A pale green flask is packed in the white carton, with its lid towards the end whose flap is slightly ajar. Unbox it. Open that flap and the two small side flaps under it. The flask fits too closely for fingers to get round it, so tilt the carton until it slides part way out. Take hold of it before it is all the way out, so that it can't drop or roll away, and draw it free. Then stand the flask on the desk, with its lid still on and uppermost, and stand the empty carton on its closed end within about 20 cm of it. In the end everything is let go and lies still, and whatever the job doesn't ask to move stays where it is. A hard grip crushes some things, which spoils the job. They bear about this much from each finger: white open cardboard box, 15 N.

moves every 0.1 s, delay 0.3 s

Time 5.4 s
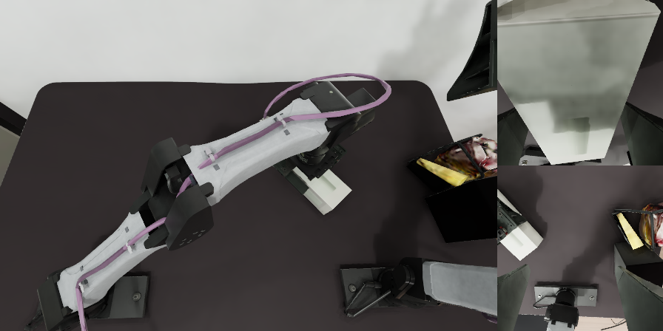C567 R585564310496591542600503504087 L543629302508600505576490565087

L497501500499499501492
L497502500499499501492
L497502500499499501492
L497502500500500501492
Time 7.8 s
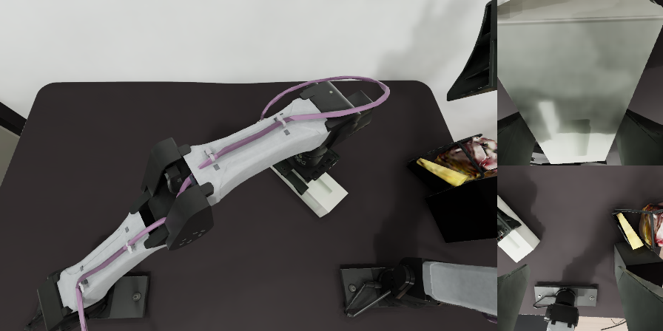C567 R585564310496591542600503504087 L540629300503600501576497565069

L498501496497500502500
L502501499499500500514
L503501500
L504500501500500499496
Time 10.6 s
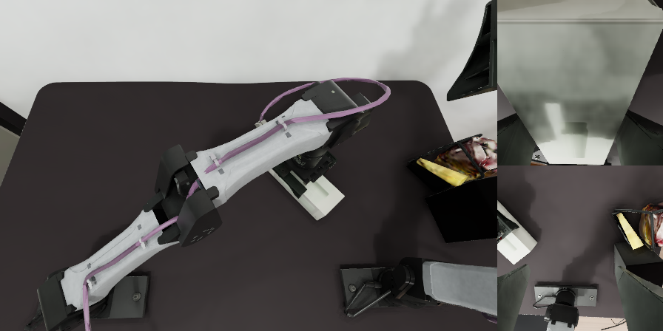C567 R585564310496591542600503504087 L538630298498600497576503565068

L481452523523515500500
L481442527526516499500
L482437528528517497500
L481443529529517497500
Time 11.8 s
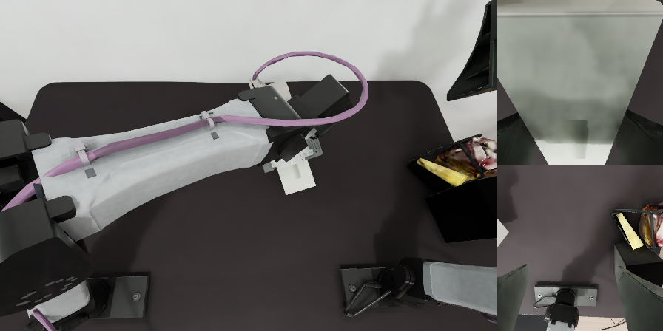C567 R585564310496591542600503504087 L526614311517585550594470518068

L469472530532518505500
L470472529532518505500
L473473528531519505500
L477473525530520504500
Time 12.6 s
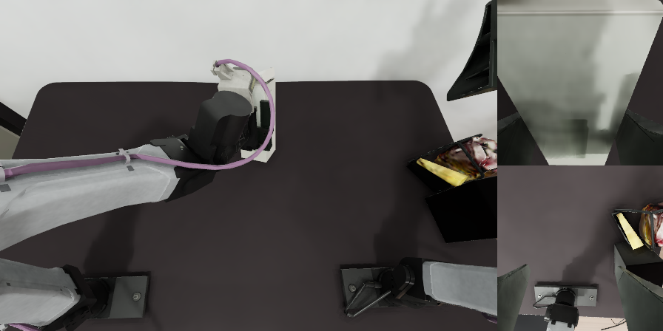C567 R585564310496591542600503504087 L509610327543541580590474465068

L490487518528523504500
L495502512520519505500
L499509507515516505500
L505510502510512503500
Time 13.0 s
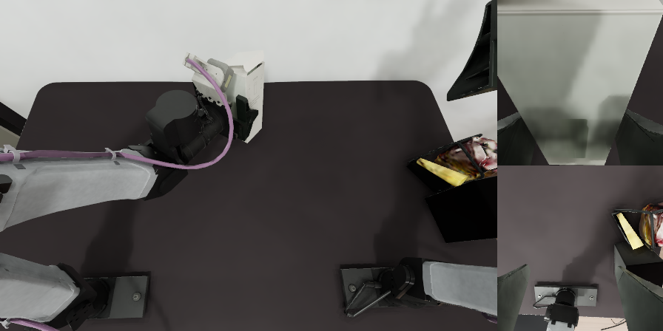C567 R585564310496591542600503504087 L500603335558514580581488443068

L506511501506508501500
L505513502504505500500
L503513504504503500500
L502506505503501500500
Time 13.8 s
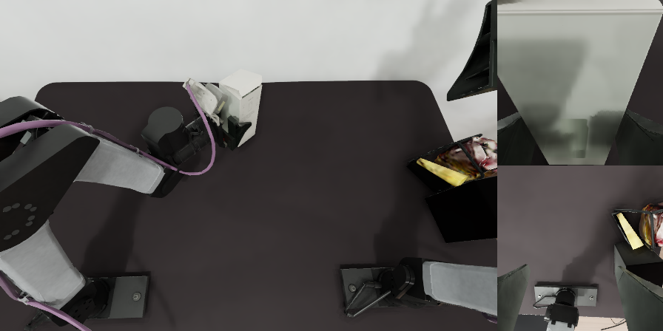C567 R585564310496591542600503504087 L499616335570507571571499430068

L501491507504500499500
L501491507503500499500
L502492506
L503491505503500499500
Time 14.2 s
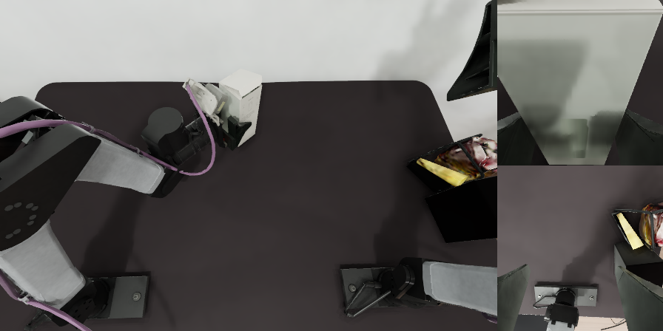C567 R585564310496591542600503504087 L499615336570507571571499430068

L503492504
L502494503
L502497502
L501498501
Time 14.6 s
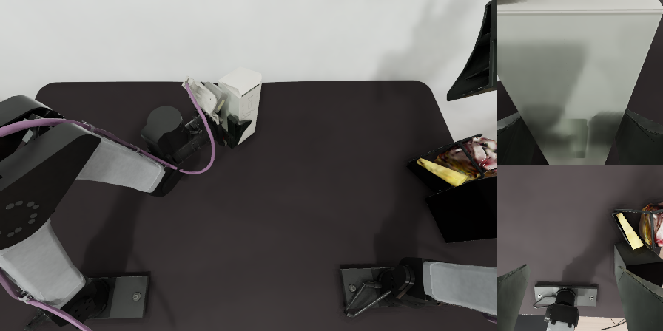C567 R585564310496591542600503504087 L499615337570505571571500430068

hold
hold
hold
L500503500501501499500
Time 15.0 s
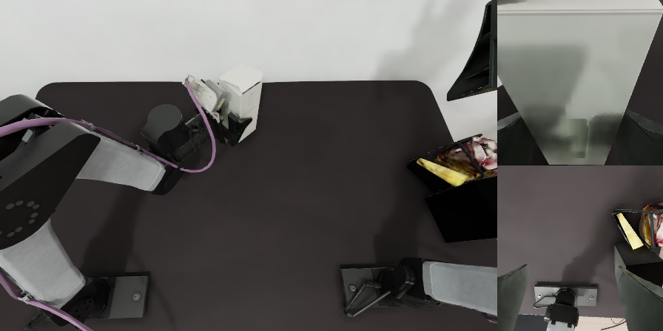C567 R585564310496591542600503504087 L499613337570504571571501430068

L500507500501500498500
L500511499
L499513499499500499500
L499507499
L499505499
L499503499499500499520
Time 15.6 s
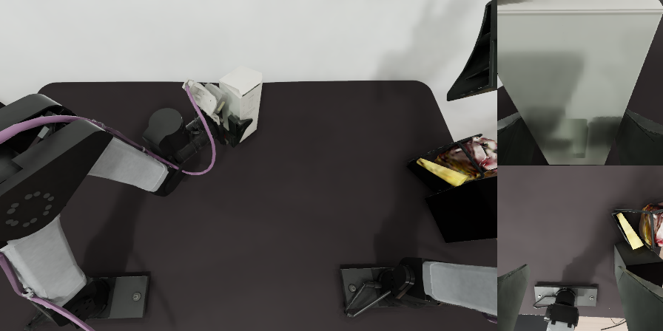C567 R585564310496591542600503504087 L499615337570501571571502430068

L499502499499500499520
L499506498497500500513
L498511497495500501500
L498511497495500501500
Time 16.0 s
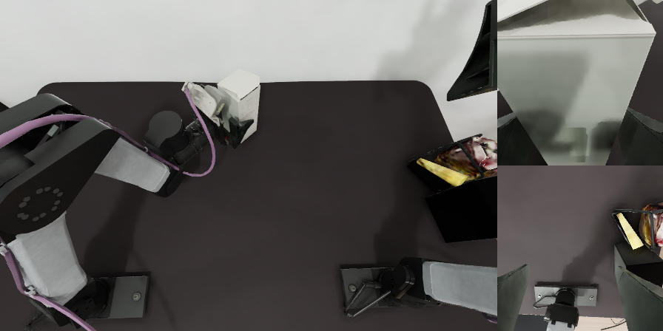C567 R585564310496591542600503504087 L500614338570498571571502430080

L498509497497500501500
R480511502507494503500 L488501488495500503500
R461522505513488505500 L478495478492500507500
R444528500517484508500 L470475470491500509500
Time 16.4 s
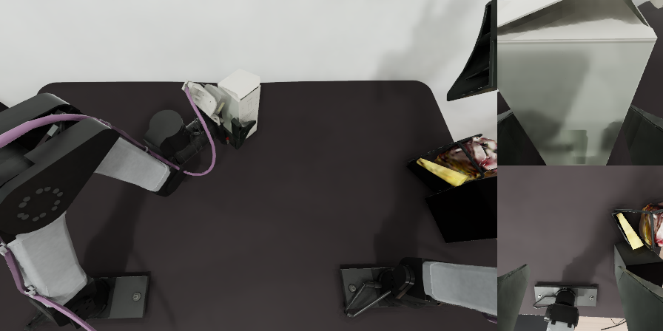C567 R585564310496591542600503504087 L500614338570499571571502430087

R438525496519483511500 L471448470496500508500
R437526495518483512500 L473440473495500507500
R437528496517482512500 L474445474492499507500
R437531496516482512500 L478455481487495503500
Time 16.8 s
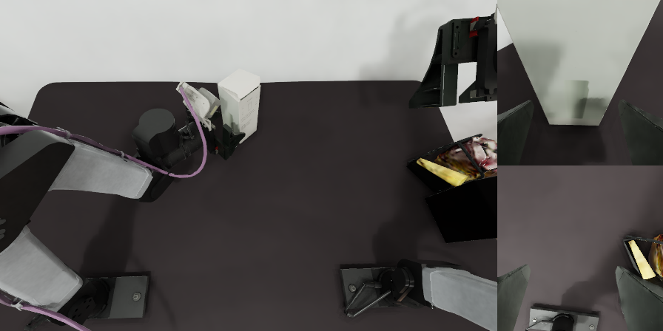C567 R574573313488583555598503517087 L492617331569519570572497430087

R439531496515482511500 L485454490486491497500
R441532496514483511500 L489456496483486493495
R443532497513484510500 L487460497480483491495
R447534498511485509500 L486462499479481491493
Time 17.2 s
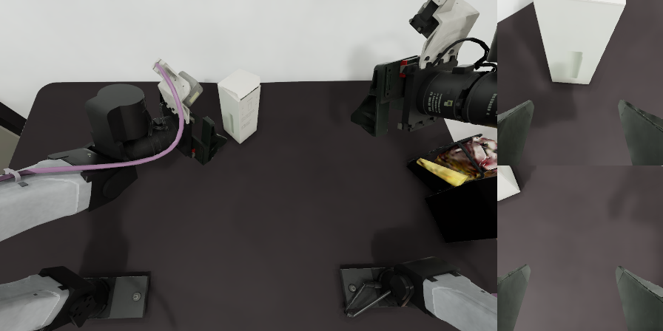C567 R554583315467565569592505539087 L483606320564541565574490434087

R450534500510486507500 L485461499479480491500
R453538504508488506500 L487461498479480491494
R454543505506489504500 L487462498479480491500
R456544506506490503500 L487464498478480491495
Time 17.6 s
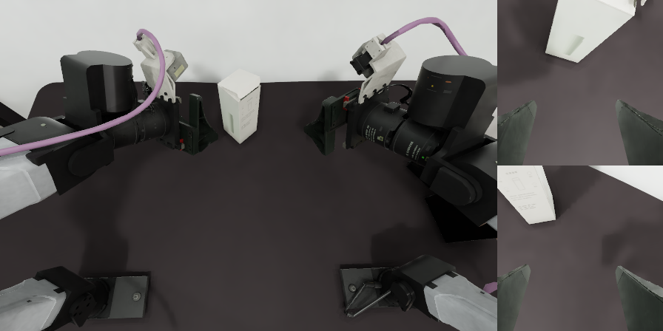C567 R535592318448545573583504556087 L479599316556559558582469452080

R457543506506490503500 L487468498477481491500
R474531502503493501500 L489473497475481492495
R489520497499496499500 L491475495475483492500
R497503497 L492475495475483491495
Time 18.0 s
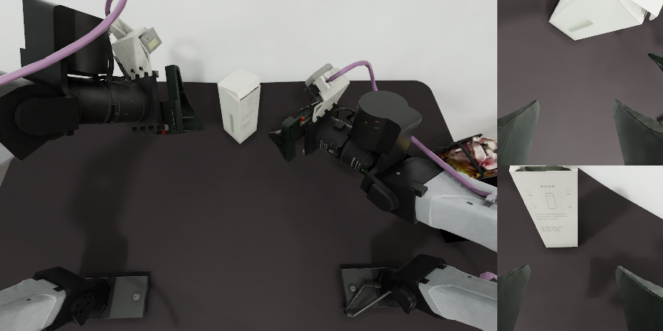C567 R518604322436531570574501567087 L473590314548572549587455481074

R497497498 L492475495475484491500
R497498498 L492475494475484491495
R497498498 L493475494475484491500
R497498498 L493475494476484491495
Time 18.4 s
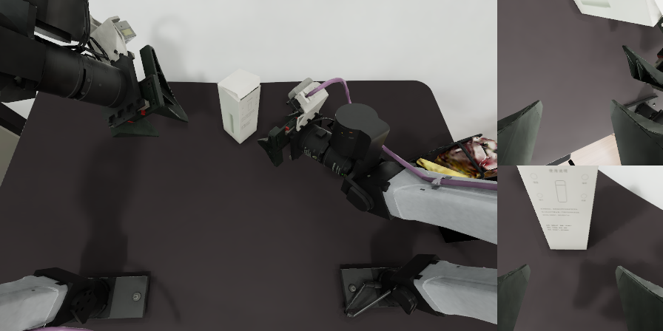C567 R515611322434531568572501569087 L467584311543584532586450515068

R497500497 L493476494476484491500
R498500498 L497483498485489493500
L502489502494495495500
L504493502499499497500
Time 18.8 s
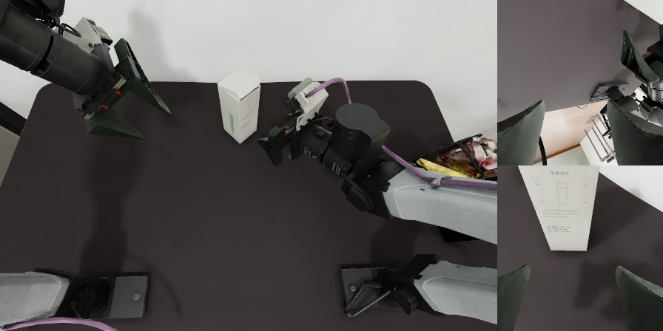C567 R514610322434530568572501570087 L462578308544589511577456546062

L503495501
L502496501
L502497500
L501497500
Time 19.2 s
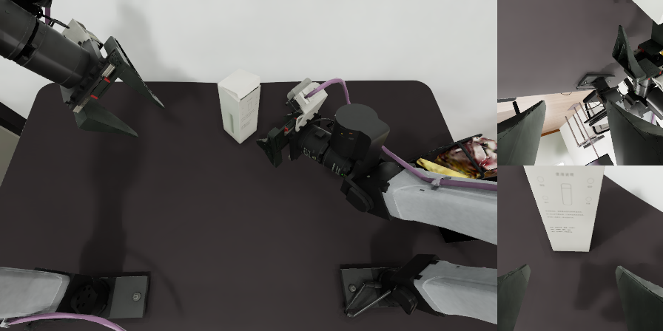C567 R514610322433530568571501570087 L462575308547588506572458555061

hold
hold
hold
hold
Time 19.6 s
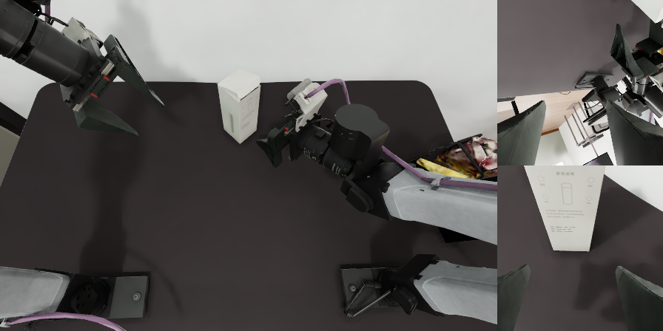C567 R514610322433530568571501570087 L462574308548587506571457555061

hold
R491505505503501503500
R483511510506501506500
R481519509504501505500
R486525507501502503500
R493515505499503502500
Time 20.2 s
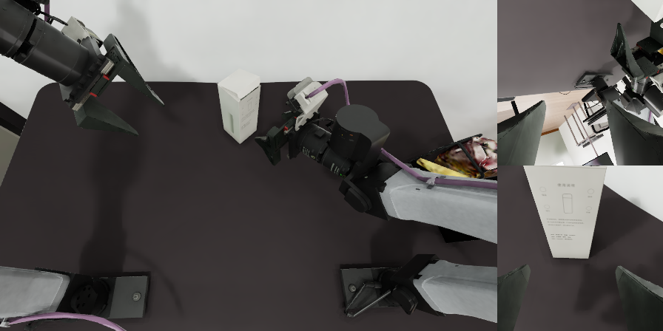C567 R512609323431523568570499571087 L462574308548587506571457555061

R498508504498503501500
R492503512500503503500
R484503520503503505500
R485503519502503504500
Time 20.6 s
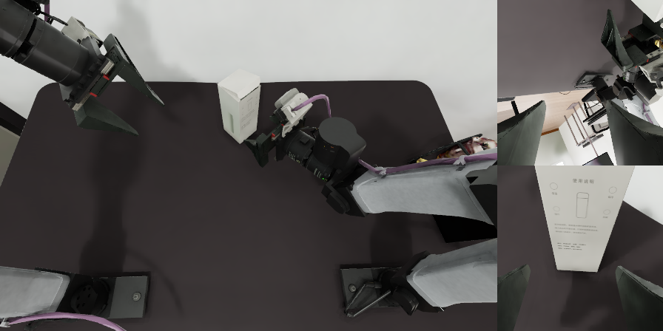C567 R507614325429518568569499572087 L462574308548587506571457555061

R484499520502503505500
R483494521503503506500
R482496522503503506500
R488498516502502504500
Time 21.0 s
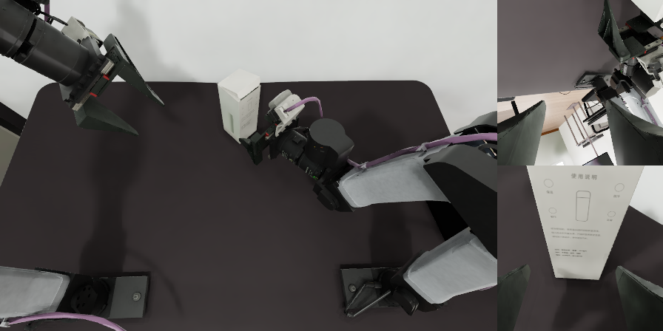C567 R503617328429516569569499572087 L462574308548587506571457555061

R490497515502502504500
R489495515502502504500
R489495515502502504500
R490496513501502504500
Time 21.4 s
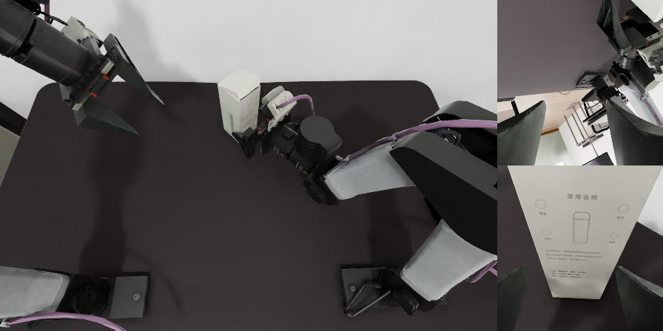C567 R499618332429511569569499572087 L462574308548587506571457555061

R490496512501502504500
R490496512501502504500
R490496513501503503500
R492496511501503503500
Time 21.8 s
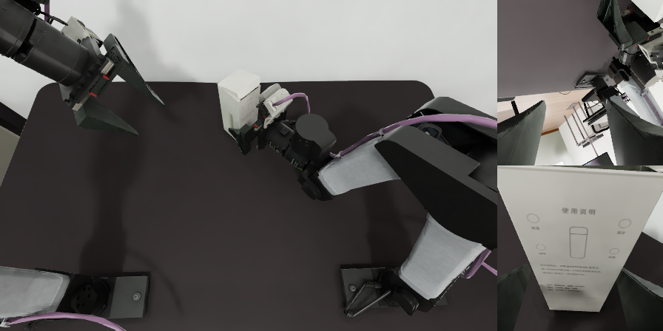C567 R497618335428508569569499572087 L462574308548587506571457555061

R495496509501503503500
R497496507500502502500
R497496507500502502495
R497495507500502502495
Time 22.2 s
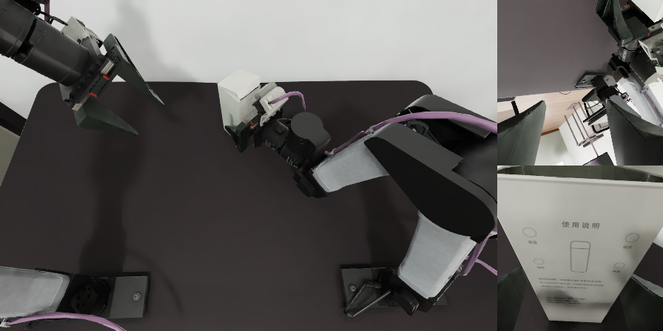C567 R495618337428506569570499572087 L462574308548587506571457555061

R497495507500502502490
R498497505500502502490
R499501503499502501490
R499502501499501500490
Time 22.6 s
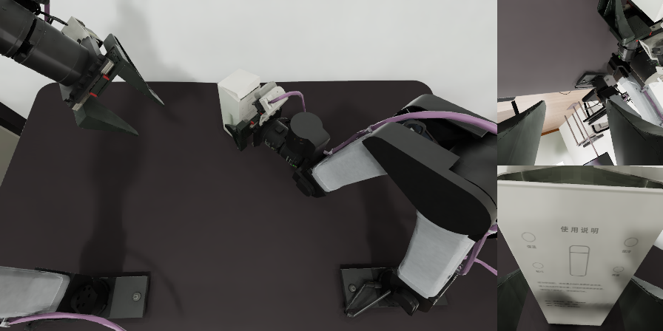C567 R495617337429505570570499572082 L462574308548587506571457555061

R499500501500500500490
R499500500500499500490
R498500499500499500490
R498500499500499500495
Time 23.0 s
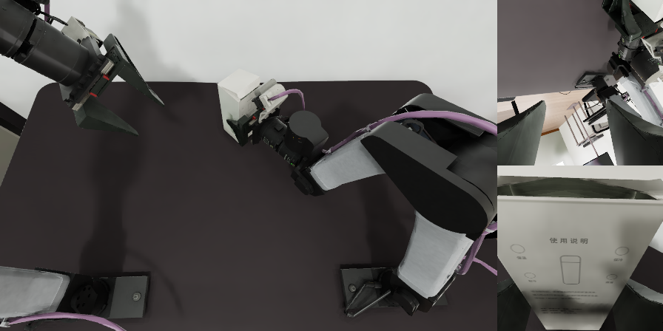C567 R495617339430504572572500570068 L462574308548587506571457555061

R499500499500499500495
R499500499500499500495
R499500499500500500505
hold
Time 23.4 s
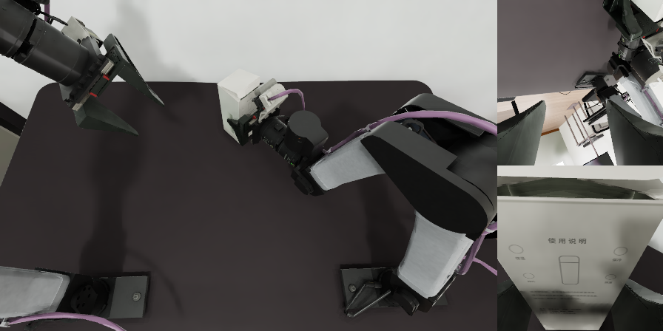C567 R495617339430504572572500570066 L462574308548587506571457555061

hold
R502485497502500496500 L502503500
R505471495505500492500 L504505500
R508466493509500487500 L505508500
R510464493515500485500 L505511499
R513467495519501483500 L506513497
R514473495521501482500 L507513496
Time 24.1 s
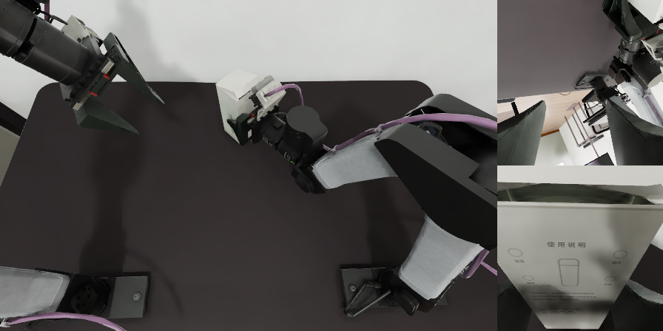C567 R495616338430511571571498570066 L462574309548587507571456555061

R515478496521502480500 L507512496
R516482496521502479500 L507512495
R517481497522503478500 L506512495
R517479498522503479500 L506512495
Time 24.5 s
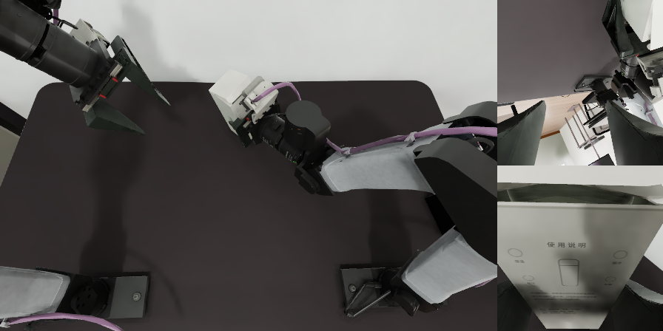C567 R496613335431516570566477571066 L464577310549587507571455554061

R518479498522503478500 L506511494
R518479498522503478500 L506510494
R518479498522503478500 L506510494
R518480498522503478500 L505510495
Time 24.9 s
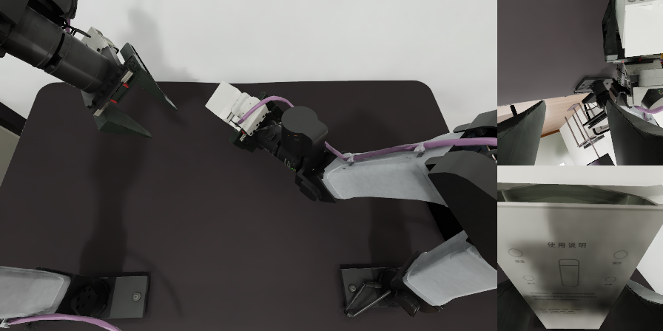C567 R498615333434522572557453567066 L466580310549587507571456554061

R519480498521503478500 L507509496498498503500
R519481498521503478500 L510508497498499504500
R519480498521503478500 L515508501497499506500
R519481497521503478500 L518508507496499508500
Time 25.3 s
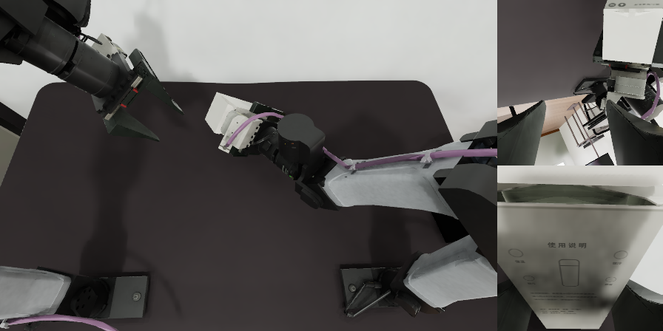C567 R501615332438525574543431559066 L468582310549587506571456555061

R519481497521503478500 L522507512494500510500
R519480497521503478500 L524505514494500512500
R516478500517503485500 L526504516494500513500
R513477502513503492500 L526504517495499513500
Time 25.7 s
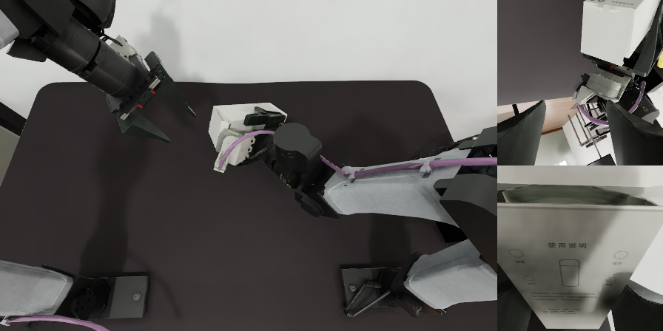C567 R503616330443528578524415548066 L473584310545589502574461555061

R511477503509503498500 L517505513498498510500
R510478501508503500500 L507505509500497506500
R509479501507503501500 L499503504501497504500
R509479501506503502500 L498501502501498503500
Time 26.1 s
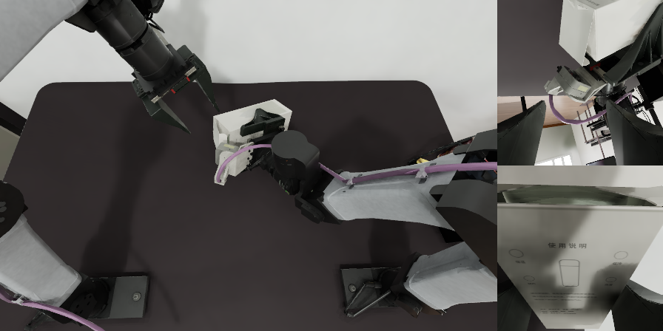C567 R506616329447529580508408539066 L483584315535593493580474554061

R506483501505502502500 L498502501500498503500
R504489501503501501500 L498502501500498503500
R503498500 L499502501
R502501500 L500502500
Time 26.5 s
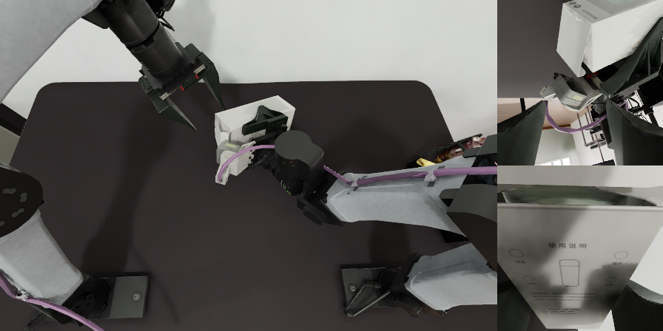C567 R507612330449525582509406534066 L484585316533594493580476555061

R502502500
hold
hold
hold
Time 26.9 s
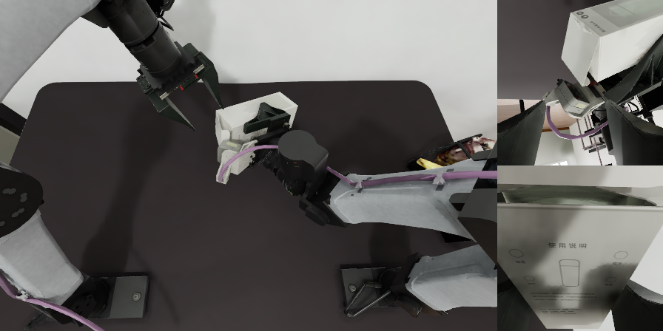C567 R508610330449523583509406532066 L483585316531595494580477556061

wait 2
L502507495
L503515491500498500500
L503522485500497501500
L501517480500496501500
L499503484502497500500
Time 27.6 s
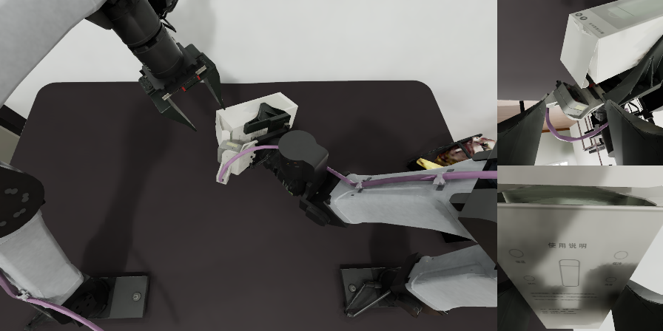C567 R508610330449523583509406532066 L484587316531595494580478556061

L498495490502497500500
L497492495503498499500
L497493496
L497493495
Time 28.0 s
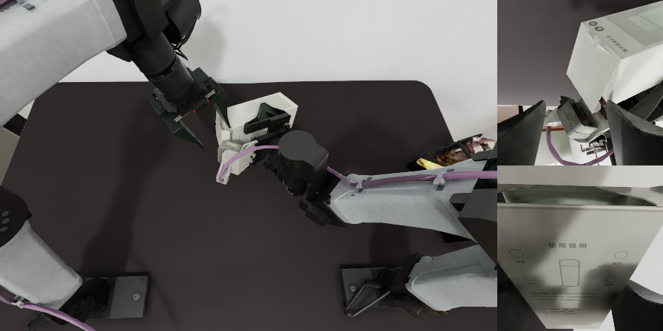C567 R508610330449523583509406532066 L486595313529595492579481558061

L497493495
L497493496
L498496498
hold
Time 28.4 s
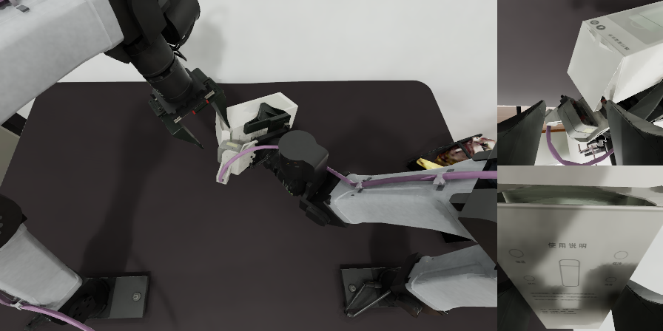C567 R508610330449523583509406532066 L486595312530595493578480559061

hold
hold
hold
hold
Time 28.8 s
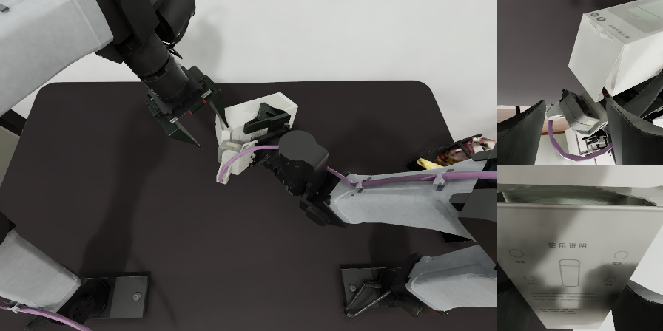C567 R508610330449523583509406532066 L485593311530595495578478559061

L499504500
L499508498499501500500
L498509497
L498508497
L498505497
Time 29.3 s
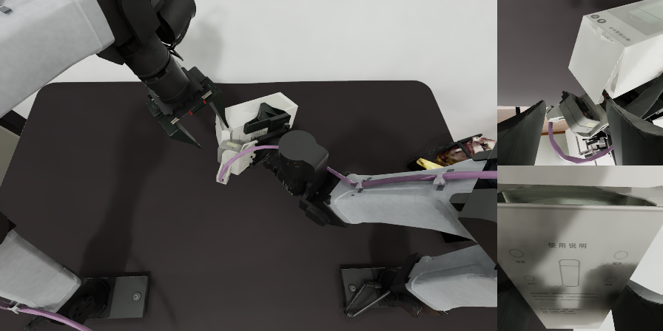C567 R508610330449523583509406532066 L485594311530595495578478559061

R499497501 L498503497
R499497501 L499502498
R499497501
R499498501
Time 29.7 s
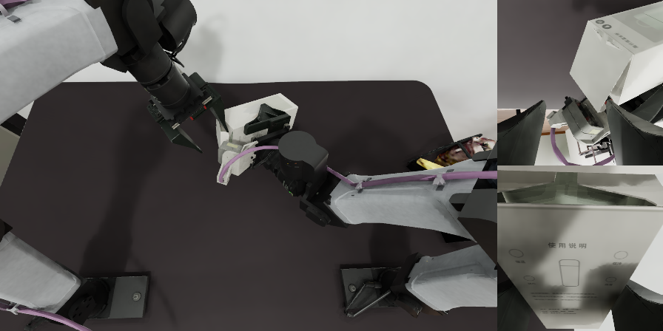C567 R508611329449524583509406533066 L485597311530595495578479559061

R499498501
R499498501
R499498501
R499498501
R499498501
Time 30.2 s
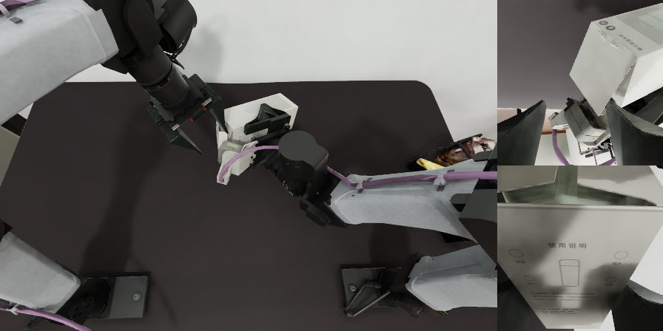C567 R508611329449524583509406533066 L485597310530595494578479559061

R499498501
hold
R499498501
hold
R499498501 L497502499500501500500
L495504498
L487504503
L480502510
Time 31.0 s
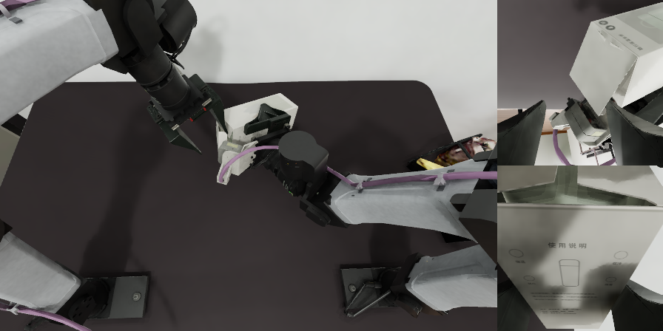C567 R508611329449524583509406533066 L485597310530595494579479558061

L473503522
L472505529
L477508536
L483513541
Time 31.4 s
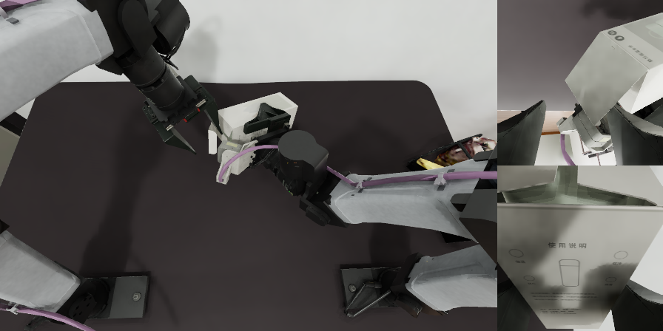C567 R508610329449523583509406532066 L480598312529595494579479558061

L493516539499503499500
L501515537499503498500
L505508516501501494495
L504502497503499491495
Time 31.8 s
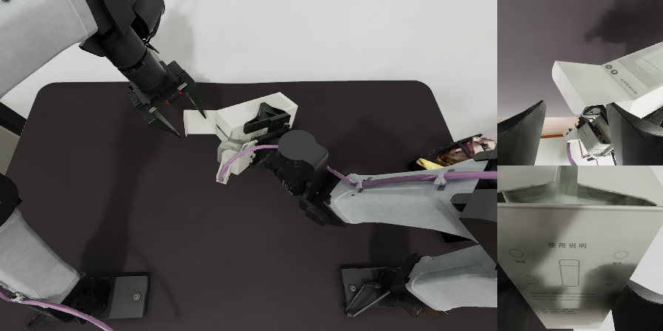C567 R508610330449523583509406532066 L472600322529596496579479558061

L504497479506497485491
L506487469509496481494
L511486473510495477500
L517492479508495476500
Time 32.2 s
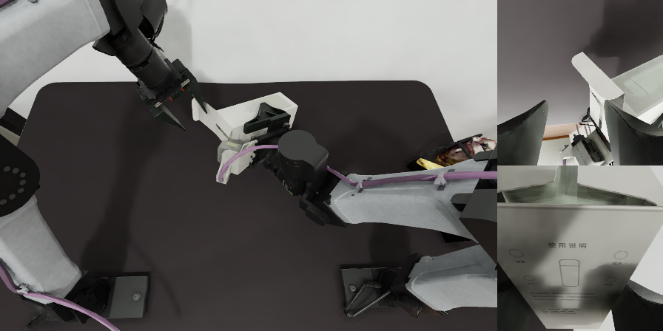C567 R508610330449523583509406532066 L473604327533595498579474556056

L519501483505496475500
L520506483503496475500
L520503483504497475500
L519501483504497475500
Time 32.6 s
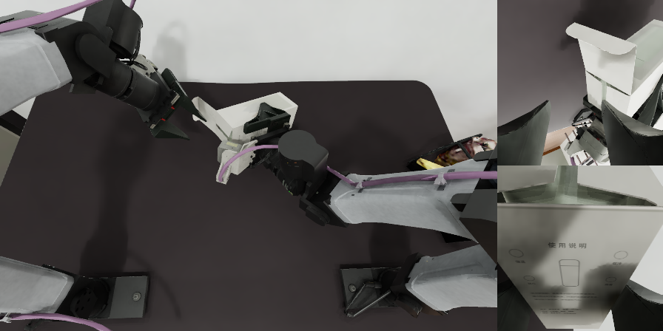C567 R508610330449523583509406532066 L475602320551584517569448551051

L519500482503497475500
L520502481502498475500
L514501483497499482500
L509500484492501489500
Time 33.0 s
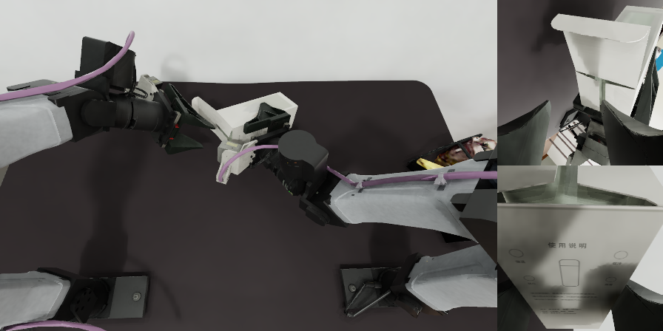C567 R508610330449523583509406532066 L480604318569566530552426543051

L508497490494502494500
L507494494497502495500
L506495494498502496500
L506496494498503496500
